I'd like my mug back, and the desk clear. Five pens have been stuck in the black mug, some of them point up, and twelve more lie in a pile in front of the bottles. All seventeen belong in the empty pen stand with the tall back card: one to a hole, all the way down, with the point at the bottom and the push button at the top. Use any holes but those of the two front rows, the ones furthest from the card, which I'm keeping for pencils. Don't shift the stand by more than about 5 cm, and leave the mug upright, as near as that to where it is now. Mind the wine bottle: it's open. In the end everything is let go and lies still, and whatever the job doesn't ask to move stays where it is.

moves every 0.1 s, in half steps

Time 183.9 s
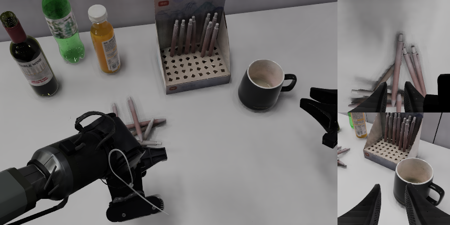C560 R565635335435536567572501569026 L481654304497597523402502480018

L488562531534514502500
L489578539535516496500
L497580538529518492500
L504566531515512492500
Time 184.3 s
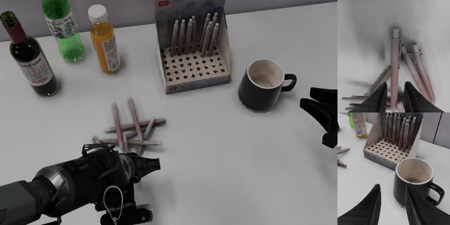C560 R565635335435536567572501569026 L479666309501592539401506489018

L505554523507506495500
L504540515
L503534508
L501522504
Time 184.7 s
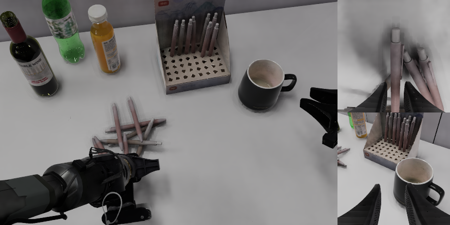C560 R565635335435536567572501569026 L479671312504591541401508490018

L502514502
L500510500
L498510500
L500510500
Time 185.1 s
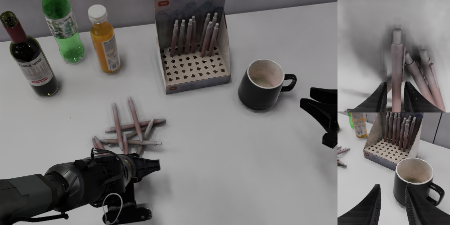C560 R565635335435536567572501569026 L480672312504591541401508490018

L500508500500500502482
L498506500500500502482
L500502500500500500491
L498504500500500500492
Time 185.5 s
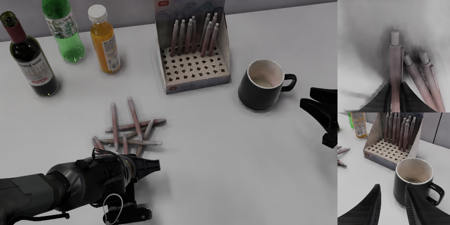C560 R565635335435536567572501569026 L480672312503591541401508490009

L498504500500500500492
L498486498
L498468498
L502438500500500502492
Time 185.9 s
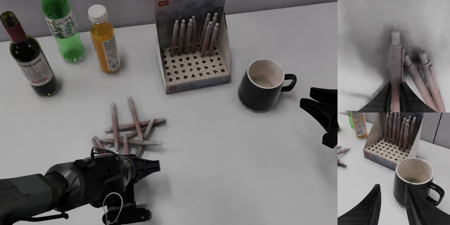C560 R565635335435536567572501569026 L479671311503592540401508491009

L507410505504500503492
L519388513504500499492
L528378514
L525412509
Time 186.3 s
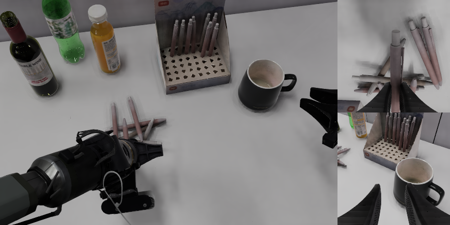C560 R565635335435536567572501569026 L481657314502591541401507490009

L516448502
L508474497
L508480499
L510480501
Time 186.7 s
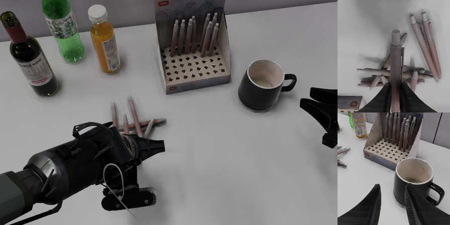C560 R565635335435536567572501569026 L482654314502591541401506490009

L512478502
L508482501
L504490501
L502496500
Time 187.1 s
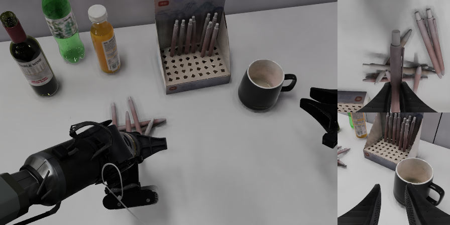C560 R565635335435536567572501569025 L483652314504591542401508491009

hold
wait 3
L508496513498486484492
L519492525498472467492
L532488547497450443492
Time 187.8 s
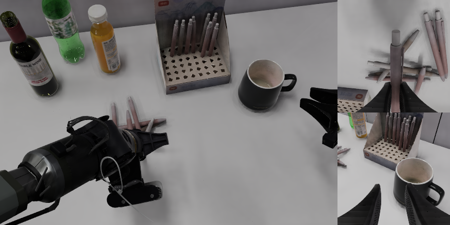C560 R565635335435536567572501569025 L485651315508591541403517483009

L544484562497436427492
L551484573497428417492
L552486577495426415492
L554486580495424415492
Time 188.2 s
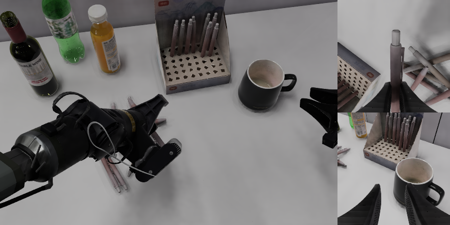C560 R565635335435536567572501569025 L493648326530583547432553449009

L554482584493424414492
L553480586493424412492
L551480587493424412492
L549478591495422413492
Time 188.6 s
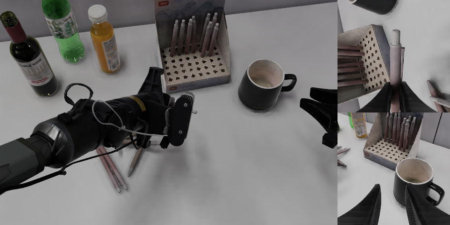C560 R565635335435536567572501569025 L503645338543568560488570429009

L548478593495422413492
L553476592498426411492
L553474590500426411492
L549476591502426409492
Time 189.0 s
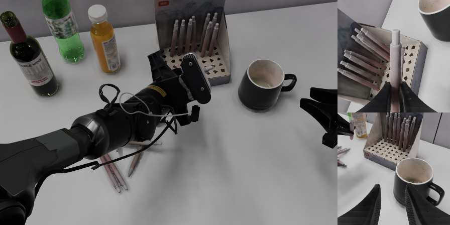C560 R565635335435536567572501569025 L513641353542549577548560436009

L543480590503426412492
L530490593506426410492
L520498593507426412492
L504510593509432418492
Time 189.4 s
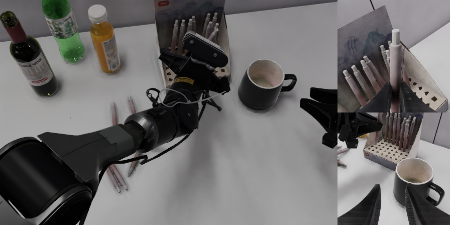C560 R565635335435536567572501569025 L520640368526530592590527466009

L492518592509438429492
L485526583506458454492
L482526574505476476492
L483522556503488492492
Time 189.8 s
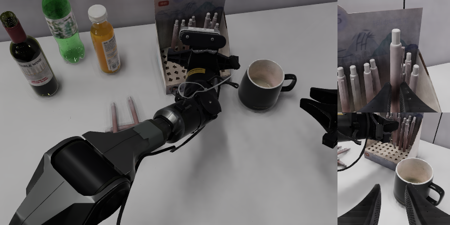C560 R565635335435536567572501569025 L521643381512522597599503487009

L482518544502494498492
L482514526
L486512516
L491510507
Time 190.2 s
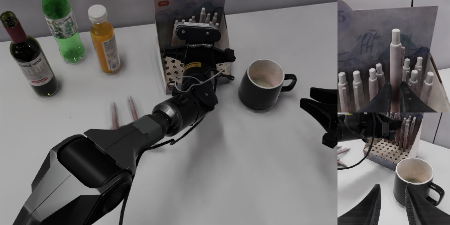C560 R565635335435536567572501569025 L520644385511521597599503488009

L493508505
L491508505
L491508505
L491508505
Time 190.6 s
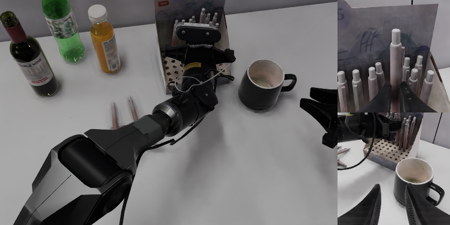C560 R565635335435536567572501569025 L519645385511521597599503488009

L494504503
L494500503
L496498501
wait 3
L498500502
L496504501
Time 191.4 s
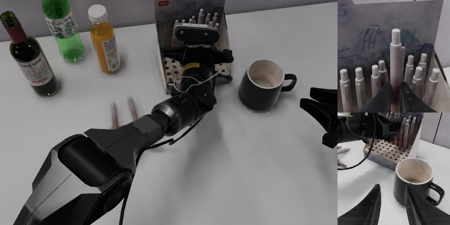C560 R565635335435536567572501569025 L519646385510521597599503489009

L496506501
L498510500
L498516498
L500518498
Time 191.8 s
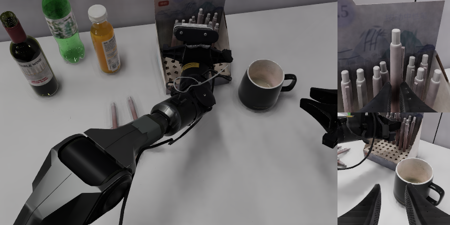C560 R565635335435536567572501569025 L518646386510520597599504489009

L500520498
L500520498
L500518498
L500516498
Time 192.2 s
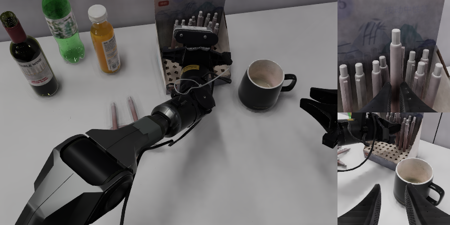C560 R565635335435536567572501569025 L518647386510520597599504489009

L500514498
L500514498
L500514498
L500514498
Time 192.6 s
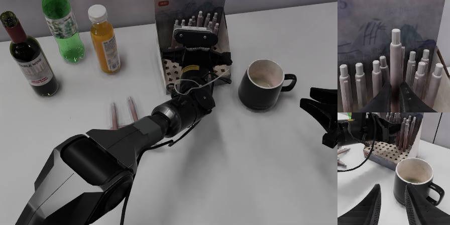C560 R565635335435536567572501569025 L518647386510520598599503489009

L500514498
L500514498
L500512498
L500512498
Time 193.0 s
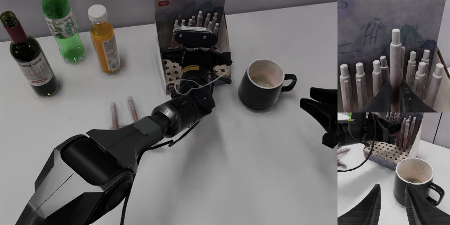C560 R565635335435536567572501569025 L518647386510519598599503489009

L500512498
L500510498
L500510498
L500510498
L500510498
L500508498
L500508498
L500508498
L500508498
L500508498
L500506498
L500506498
L500506498
L500506498
L500506498
L500506498
L500504498
L500504498
L500504500
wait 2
L500496500
L500492500
L500482500
L498474500
